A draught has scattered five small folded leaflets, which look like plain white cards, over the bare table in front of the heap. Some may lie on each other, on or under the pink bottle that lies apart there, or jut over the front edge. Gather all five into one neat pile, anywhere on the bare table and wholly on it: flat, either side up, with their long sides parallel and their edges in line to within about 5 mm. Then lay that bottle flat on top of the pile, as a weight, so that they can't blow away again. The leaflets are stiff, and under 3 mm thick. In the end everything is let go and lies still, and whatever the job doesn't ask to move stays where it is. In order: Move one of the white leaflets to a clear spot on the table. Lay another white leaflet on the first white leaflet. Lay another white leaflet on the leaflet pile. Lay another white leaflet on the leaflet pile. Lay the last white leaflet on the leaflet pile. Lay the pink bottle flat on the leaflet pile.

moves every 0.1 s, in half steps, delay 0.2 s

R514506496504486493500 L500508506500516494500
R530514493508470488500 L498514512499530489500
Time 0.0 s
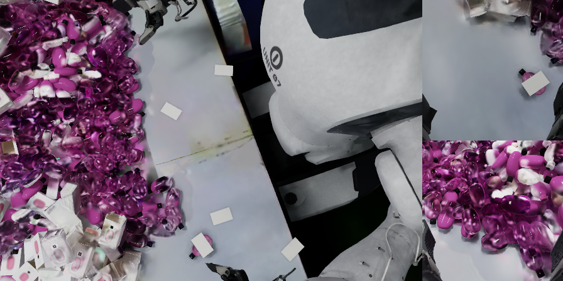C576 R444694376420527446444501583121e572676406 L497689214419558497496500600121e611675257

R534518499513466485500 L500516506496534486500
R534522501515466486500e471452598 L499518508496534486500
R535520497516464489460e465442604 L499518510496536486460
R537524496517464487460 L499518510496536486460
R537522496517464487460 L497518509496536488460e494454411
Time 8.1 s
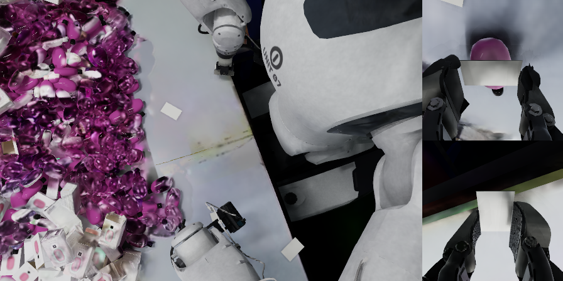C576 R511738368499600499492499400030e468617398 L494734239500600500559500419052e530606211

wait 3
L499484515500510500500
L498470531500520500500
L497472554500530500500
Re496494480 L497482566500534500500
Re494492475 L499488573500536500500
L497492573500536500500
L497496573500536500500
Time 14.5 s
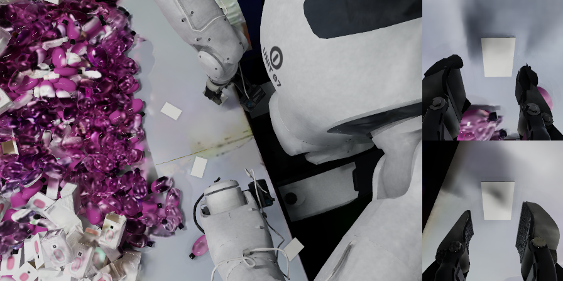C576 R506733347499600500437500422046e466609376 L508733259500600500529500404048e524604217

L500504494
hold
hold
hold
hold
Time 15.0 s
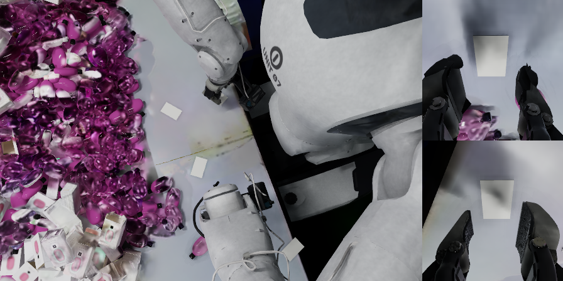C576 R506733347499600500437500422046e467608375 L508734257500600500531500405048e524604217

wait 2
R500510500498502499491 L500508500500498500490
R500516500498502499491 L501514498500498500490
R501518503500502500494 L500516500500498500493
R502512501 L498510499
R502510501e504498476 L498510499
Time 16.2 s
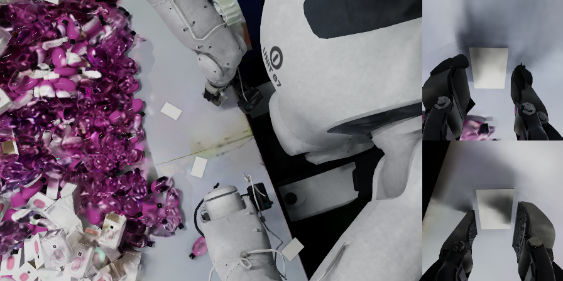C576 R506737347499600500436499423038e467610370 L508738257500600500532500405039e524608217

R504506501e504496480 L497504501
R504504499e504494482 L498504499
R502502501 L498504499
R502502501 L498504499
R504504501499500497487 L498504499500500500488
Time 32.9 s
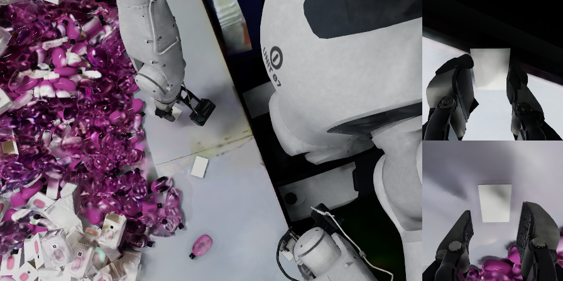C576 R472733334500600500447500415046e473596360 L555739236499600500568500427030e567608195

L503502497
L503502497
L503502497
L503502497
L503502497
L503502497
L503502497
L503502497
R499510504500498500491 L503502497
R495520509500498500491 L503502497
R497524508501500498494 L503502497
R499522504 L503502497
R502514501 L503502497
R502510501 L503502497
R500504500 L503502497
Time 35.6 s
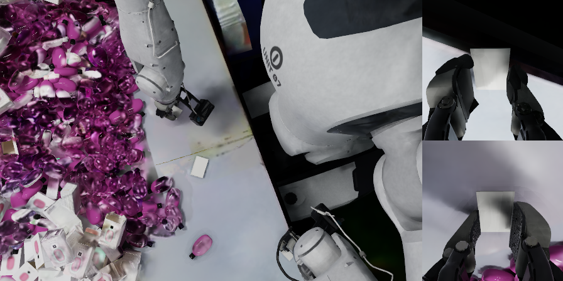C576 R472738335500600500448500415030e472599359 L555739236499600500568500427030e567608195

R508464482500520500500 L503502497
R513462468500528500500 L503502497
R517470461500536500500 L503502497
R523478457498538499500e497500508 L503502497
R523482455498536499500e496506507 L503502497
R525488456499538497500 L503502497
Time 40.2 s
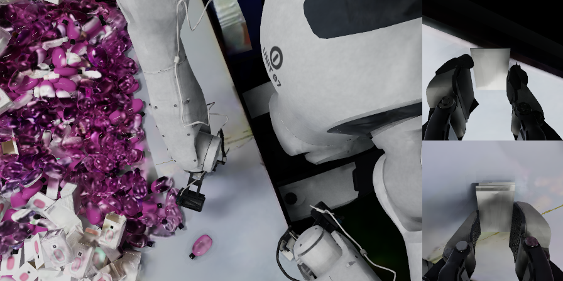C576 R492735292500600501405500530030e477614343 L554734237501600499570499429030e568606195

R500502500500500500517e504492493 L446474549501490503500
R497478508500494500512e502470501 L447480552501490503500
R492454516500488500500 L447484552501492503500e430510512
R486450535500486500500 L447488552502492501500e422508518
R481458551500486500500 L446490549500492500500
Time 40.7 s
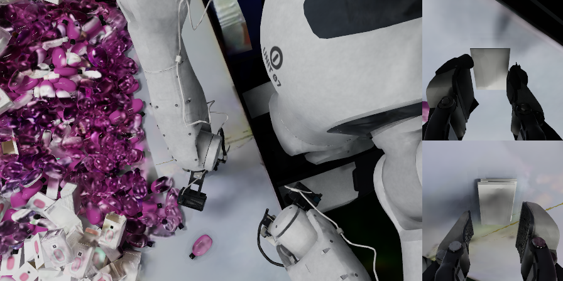C576 R492733293500600501404500527046e477611343 L542727247500600499578499437030e562608196

R477468562500484500500 L444492549499492502500
R476474564500484500500 L443494550501492503500
R478480566500486500500 L446496549501490503500
R477482568500486500500 L444496549501490503500
R476486570500484500500 L446498549502492501500
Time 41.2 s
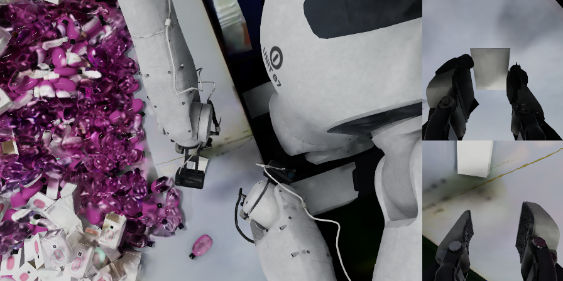C576 R488724306500600500401500513046e475599353 L529725259501600499584499445030e544611202

R477486568500484500500 L444500549499490502500
R479488569500486500500e492478554 L444502549499490502500
R477490568500486500500e492480556 L445502551502490501500e459528533
R481492570501486498500 L446504549502490501500e464532532
R478492571500486500500 L447506552500490500500
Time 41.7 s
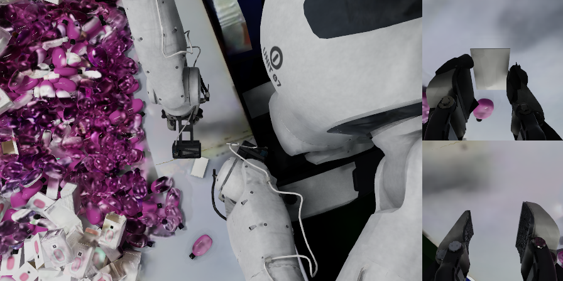C576 R482721322499600500400499497046e473592364 L515725271500600499589499454030e531614211

R478494571502486501500 L447508550499490502500
R480494571503486499500 L446510549501490503500
R479496569500486500500e502484551 L448514548502488501500
R477496568500486500500e503488554 L446516547500488500500
R492498544501494498500 L467510529500494500500
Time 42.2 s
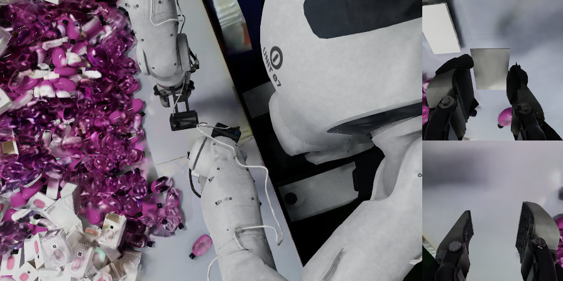C576 R476719339499600500402499482046e473587375 L502727283500600500593500463030e521620220

R492498537501496498500 L475512525500496500500e491528520
R491498539498490499500 L474518527e490532522
R487498544500492500500 L474518533502496501500
R496498526 L485510518
R496498520501498498500 L495504509
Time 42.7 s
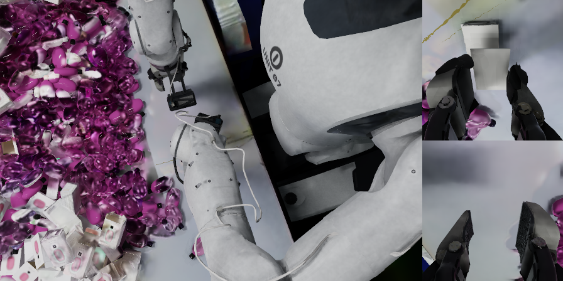C576 R472719351499600500404499472046e474584383 L493731290500600499595500468030e517626227

R497500520
R494500523 L501500504
R496500518500500500500 L503500503
R497498514 L503500503
R500498513498498499500e502500518 L501498503
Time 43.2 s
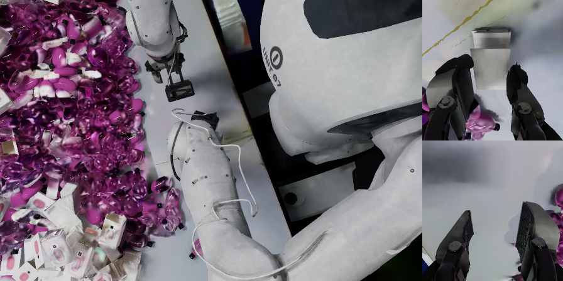C576 R471719356499600501405500470046e475583386 L492732291500600499595500469030e516627229

R500500513e502500520
R500500513
R501500511
R502498507
R503498503
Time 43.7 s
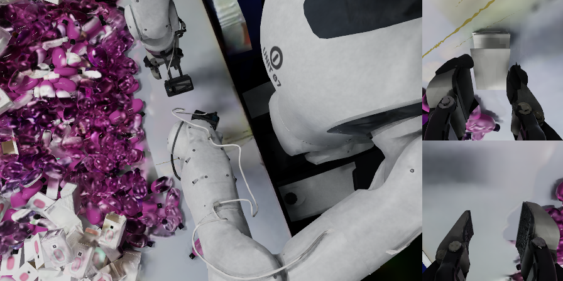C576 R470719359499600500405499469046e475583389 L492732292500600500595500469030e516627229

hold
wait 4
L502512501
L504524501
L504524499
L503518499
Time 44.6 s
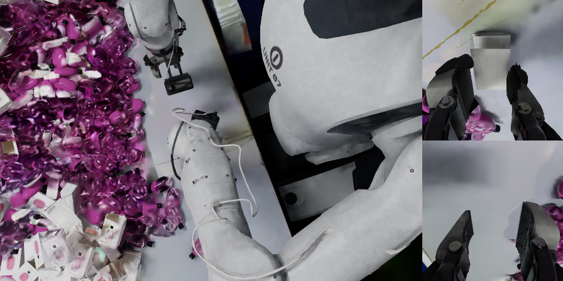C576 R470719360499600500405499469046e475583389 L492733292500600500595500468030e516628229

L501510498
L501506498
hold
hold
hold
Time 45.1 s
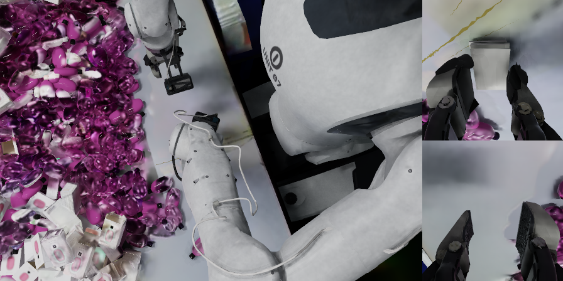C576 R470719360499600500405499469046e475583389 L493736292500600500595500469030e516629230

hold
L500502500500500500518
L500500500500500500518
L500500500500500500512
hold
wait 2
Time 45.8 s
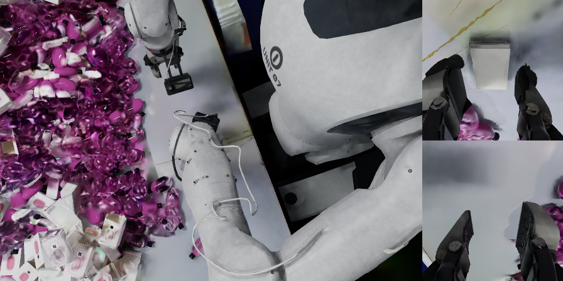C576 R470719360499600500405499469046e475583389 L493736292500600500595500469046e516629230

hold
L501484485500506500500
L502466469500510500500
L499466447500512500500
L500476437500514500500
L501486429500514500514
L503490429500516500514
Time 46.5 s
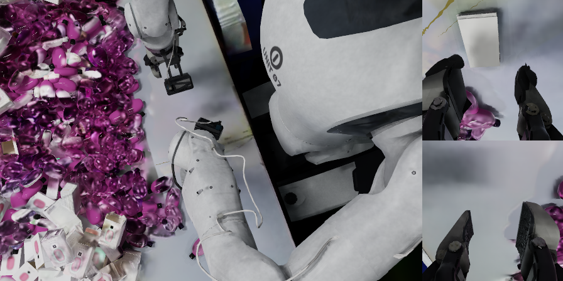C576 R470719360499600500405499469046e475583389 L493731285500600500592500461046e519625224

L503492427498514499509
L505492430500514500500
L503494429500514500500
L505496428500514500500
L503498429500514500500e522462480
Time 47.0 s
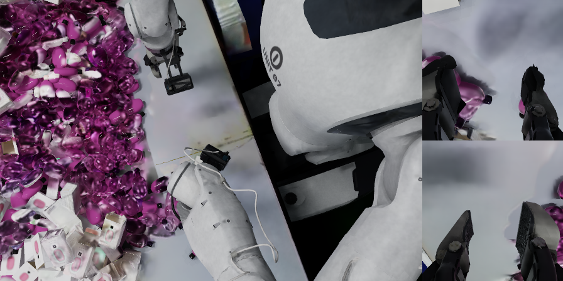C576 R470719360499600500405499469046e475583389 L493729267500600500585500448059e527619214

L505500430498512499500e515454486
L498498451497508501500
L499500458498506499500
L501500458500508500500e503470499
L499500451500506500500e499464502
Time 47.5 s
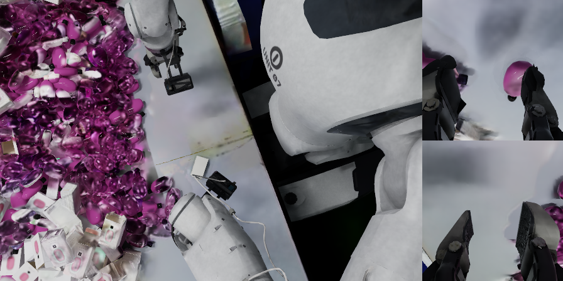C576 R470719360499600500405499469046e475583389 L494729252500600500579500438059e533612209

L498498468
L498500474497504501500
L499502478
L501502477e494482506
L500502481500502500500e490480509
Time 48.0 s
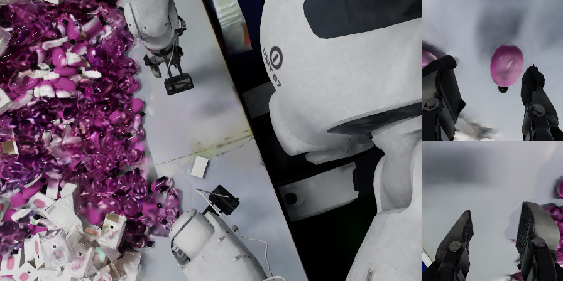C576 R470719360499600500405499469046e475583389 L495730245500600500575500434059e533607209

L500500481
L497500484
L498500487
L499502485
L500502487500502500500e494490506
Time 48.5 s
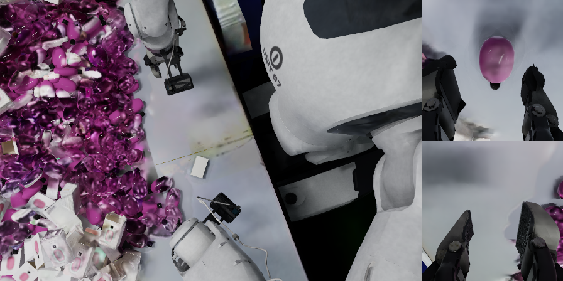C576 R470719360499600500405499469046e475583389 L495730241500600500574500433059e533605210

L498500493e493490508
L497498495
hold
hold
hold
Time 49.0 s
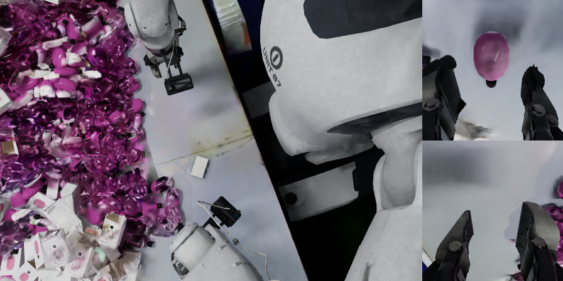C576 R470719360499600500405499469046e475583389 L495731239500600500574500432059e532604210

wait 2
L501504498
L499508496500502500500
L501520498
L502530501
L504530501
L503524499
L500516500
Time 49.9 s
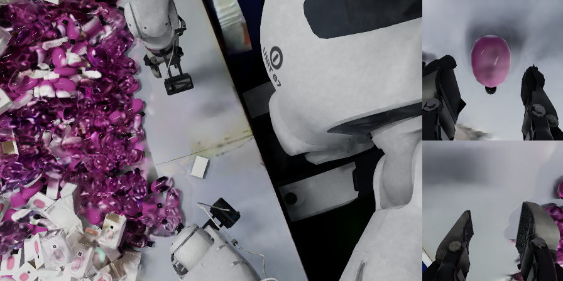C576 R470719360499600500405499469046e475583389 L495735238500600500573500432059e531606211

L500512500
L499506502500500500469
L499502502500500500469
L499500502499502502479
L500502500499502502493
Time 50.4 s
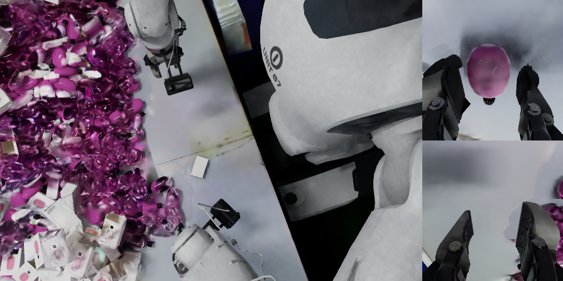C576 R470719360499600500405499469046e475583389 L495738238500600500573500432043e530608211

L500502500500500500493
L502500501500500500493
hold
hold
L500482513500496500490
L501464523500494500490
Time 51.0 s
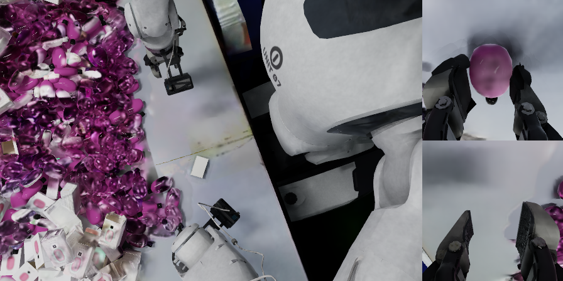C576 R470719360499600500405499469046e475583389 L494738238499600500573500431036e530608211

L494460544500490500490
L492466556500486500490
L493474565502486501490
L495480566501488503490
L497486566499488502490
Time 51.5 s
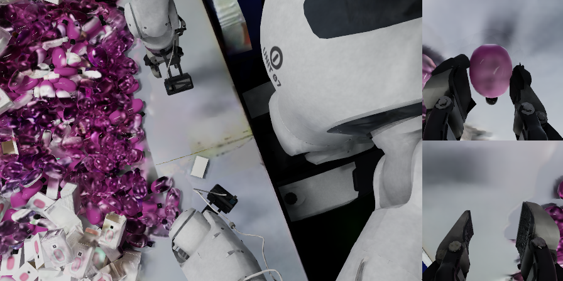C576 R470719360499600500405499469046e475583389 L494731247501600499579499439036e529606212

L498488569500488500490e470500528
L496490568502488501490e468500532
L495490566502486501490
L495492566500486500490
L496494568500488500490
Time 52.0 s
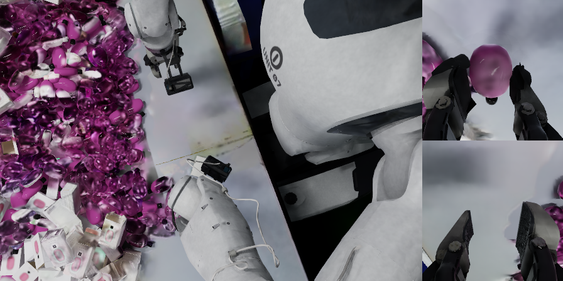C576 R470719360499600500405499469046e475583389 L494728263500600499587500451036e523607218

L496496568499488502490
L494496568501486503490
L497496541502492501490e489518513
L497498535500494500490e492520512
L498500537500490500490
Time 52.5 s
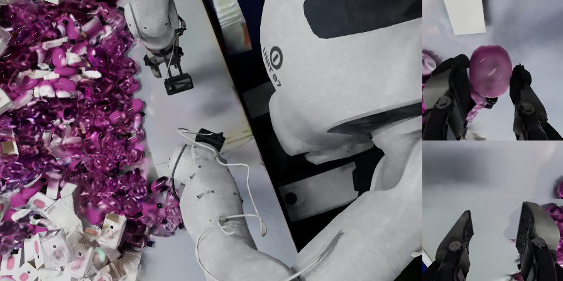C576 R470719360499600500405499469046e475583389 L493727279500600500592500462036e517610226

L497498546502492501490
L496498524
L496498520
L497500520500496500490
L497498522
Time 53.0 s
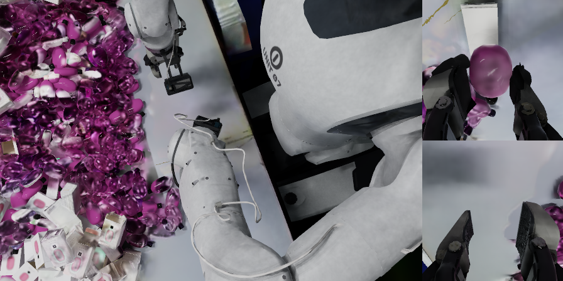C576 R470719360499600500405499469046e475583389 L493727286500600500594500467036e514613229

L497498516
L497498514
L497500514500498500490
L497500514
L497500514
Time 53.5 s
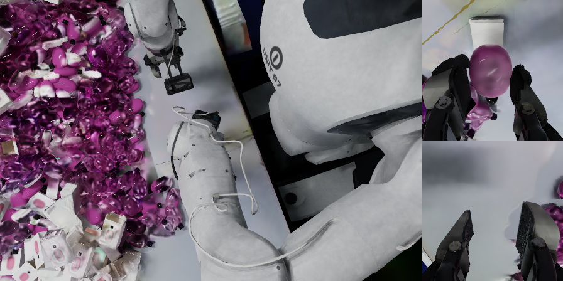C576 R470719360499600500405499469046e475583389 L493727290500600500595500469036e513614232

L499498510499498502490
L498498506
hold
hold
hold
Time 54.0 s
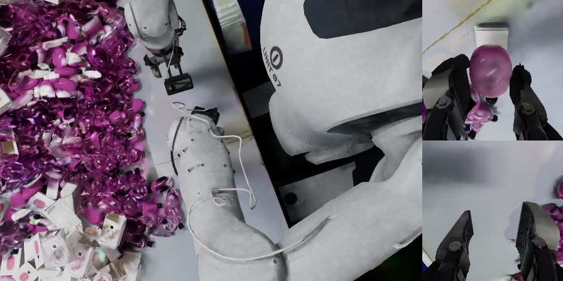C576 R470719360499600500405499469046e475583389 L493727292500600500596500470036e512615234

hold
L500512500
L500524500
L501532498
L501534498
L501526498
L501516498
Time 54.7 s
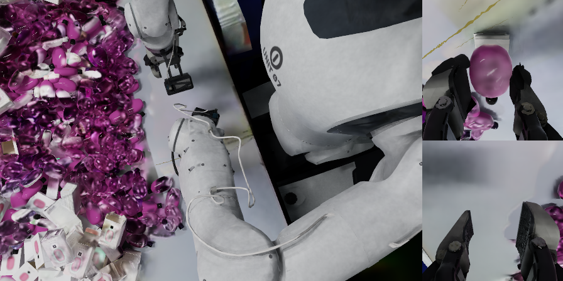C576 R470719360499600500405499469046e475583389 L493731293500600500595500470036e512618234

L501508498500500500525
L501504498500500500525
L499502497500500500519
L499500497
hold
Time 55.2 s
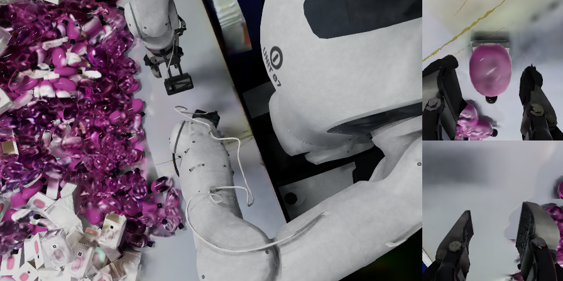C576 R470719360499600500405499469046e475583389 L493734293500600500595500470058e511620235

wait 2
L500478500
L500454500
L498436506
L497432508e509472480
L500432513e510476482
